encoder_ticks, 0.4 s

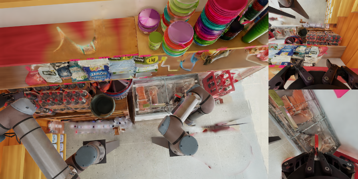R joints 41 24 82 -216 -83 76, 431 -552 -580, 31 -19 -93, 77 -52 37, 8. L joints 123 -109 100 -107 -105 28, 347 603 452, 50 -1 -87, -2 100 -2, 88. Camera 85 14 1264, 27 -2 -96, -9 -100 0
2515,2318,2979,-411,1104,2916,8,3445,812,3187,835,849,2371,88

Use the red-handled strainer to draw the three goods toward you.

2425,2337,3111,-495,1140,2751,0,3445,812,3187,835,849,2371,88
